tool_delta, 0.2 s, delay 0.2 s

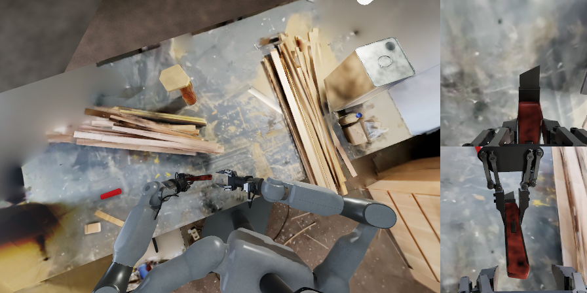R -15 949 5, -76 64 13, -1 -21 98, 58. L -149 1008 2, 38 90 20, -9 -17 98, 26. Camera 1185, 0 98 18, 100 0 0

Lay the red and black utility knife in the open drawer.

R500500500500500500501 L582448496495498462474
